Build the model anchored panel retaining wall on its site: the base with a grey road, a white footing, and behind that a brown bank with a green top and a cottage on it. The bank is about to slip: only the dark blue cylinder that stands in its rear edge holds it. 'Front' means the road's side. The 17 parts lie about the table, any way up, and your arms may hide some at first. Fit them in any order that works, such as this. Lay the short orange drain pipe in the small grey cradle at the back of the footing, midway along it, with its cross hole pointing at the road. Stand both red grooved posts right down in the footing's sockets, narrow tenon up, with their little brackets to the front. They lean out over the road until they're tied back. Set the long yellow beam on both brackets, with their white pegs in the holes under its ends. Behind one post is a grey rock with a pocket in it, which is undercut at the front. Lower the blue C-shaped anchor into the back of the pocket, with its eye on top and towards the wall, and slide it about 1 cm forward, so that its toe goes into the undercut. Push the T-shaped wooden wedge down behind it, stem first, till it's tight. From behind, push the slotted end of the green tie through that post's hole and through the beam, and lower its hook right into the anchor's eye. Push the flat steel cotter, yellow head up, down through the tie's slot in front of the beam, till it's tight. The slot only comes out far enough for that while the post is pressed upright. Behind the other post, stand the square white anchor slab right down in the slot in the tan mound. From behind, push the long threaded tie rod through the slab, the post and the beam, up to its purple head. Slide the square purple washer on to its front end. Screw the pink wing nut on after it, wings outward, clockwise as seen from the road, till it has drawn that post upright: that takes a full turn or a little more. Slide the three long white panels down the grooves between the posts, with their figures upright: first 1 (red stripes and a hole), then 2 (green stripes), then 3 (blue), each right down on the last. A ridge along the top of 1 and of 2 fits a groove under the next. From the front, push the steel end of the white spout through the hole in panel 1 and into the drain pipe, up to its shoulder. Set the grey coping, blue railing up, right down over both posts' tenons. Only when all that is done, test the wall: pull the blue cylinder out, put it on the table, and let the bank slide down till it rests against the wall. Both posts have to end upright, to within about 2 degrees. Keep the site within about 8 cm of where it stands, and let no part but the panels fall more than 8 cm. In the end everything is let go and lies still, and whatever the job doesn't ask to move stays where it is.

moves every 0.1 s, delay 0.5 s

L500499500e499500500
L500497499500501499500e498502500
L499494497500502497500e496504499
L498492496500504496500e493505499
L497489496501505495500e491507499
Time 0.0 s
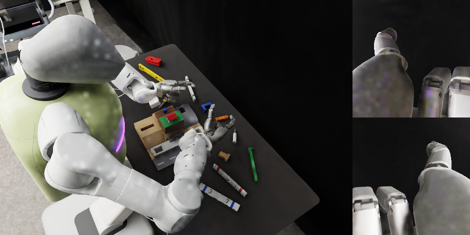C553 R548714418514491599422437505095e500673307 L515715453587488452545559567095e399672482

L496488497502505494500e489508498
L495487497502505493500e487509498
L493487498503506493500e485509497
L490488500505507494500e482509497
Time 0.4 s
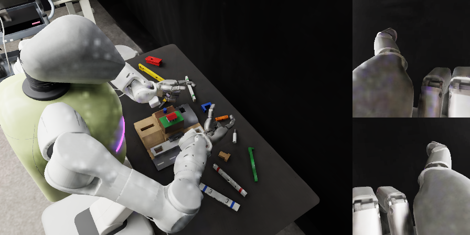C553 R548714418514491599422437505095e500673307 L515713452585486450549557566095e398673482

L487489502508507494500e480509497
L485491503510507495500e479508497
L483495505511507496500e478507496
L481500507513507498500e477506496
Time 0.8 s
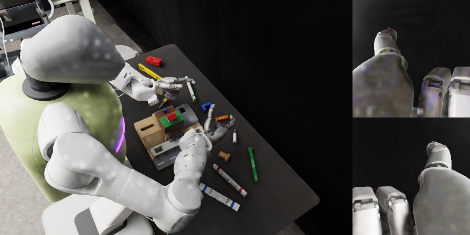C553 R548714418514491599422437505095e500673307 L513707451579479442559550563095e393677481

L479506509516506500500e476505496
L478510512518506501500e476503495
L476516515519506504500e475502495
L473521519521505507500e475499496
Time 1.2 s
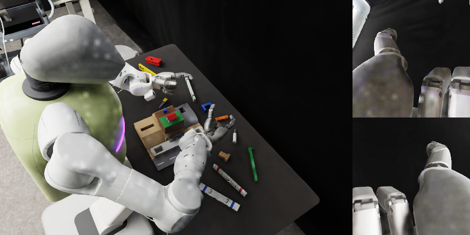C553 R548714418514491599422437505095e500673307 L508702451570481431570536561095e384680479

L471526524523504509500e475497496
L470529529524503511500e476496496
L467532533524502514500e477495496
L465533537525502515500e478493496
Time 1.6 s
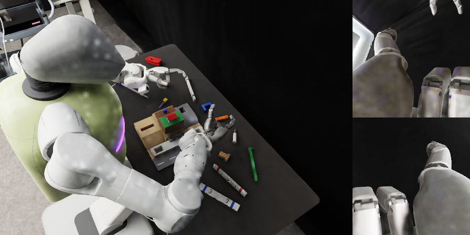C553 R548714418514491599422437505095e500673307 L499705455562499422577520561095e374682478

L462532542525501516500e480492497
L460529547524499518500e480490497
L459526549524498519500e482490498
L458521550523498518500e484490498
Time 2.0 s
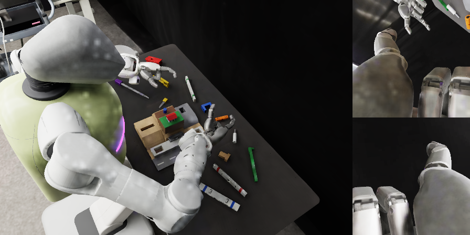C553 R548714418514491599422437505095e500673307 L486716466555536425578510562095e364681476

L457516550521497518500e486490498
L458511550520497517500e488490499
L461506547519497516500e489490499
L464501543517496514500e491491499
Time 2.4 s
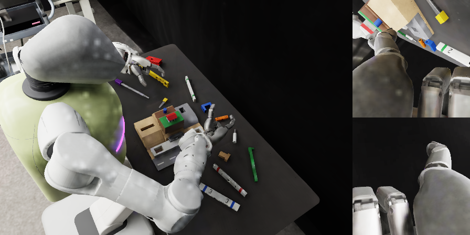C553 R548714418514491599422437505095e500673307 L470729485540573445577506564095e355677475

L468498538515496512500e492491499
L472497532513497511500e494493500
L478496525510498509500e496494500
L485496518507498506500e497496500
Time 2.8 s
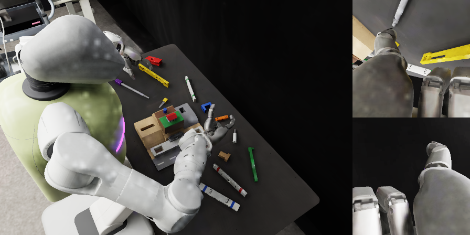C553 R548714418514491599422437505095e500673307 L452735507520594474573504568095e350673474

L491497511504498503500e498498500
L496499504e499499500
hold
hold
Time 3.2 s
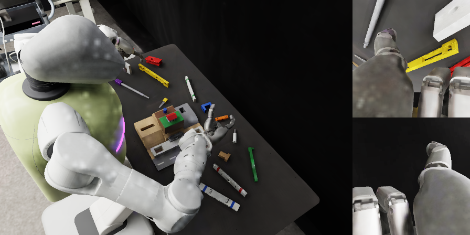C553 R548714418514491599422437505095e500673307 L439735522504600495569501572095e346670474

hold
hold
L500501500500500500460
L500503500500500500460
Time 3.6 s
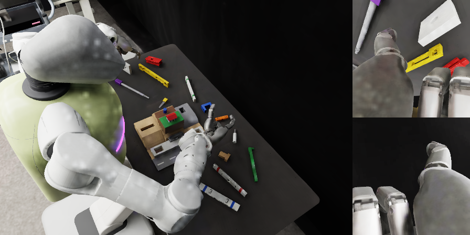C553 R548714418514491599422437505095e500673307 L436734526500600500568500574095e346669474

L500503500500500500462
L500503501500500500481
L500503501500500500492
L500503500
L500503500
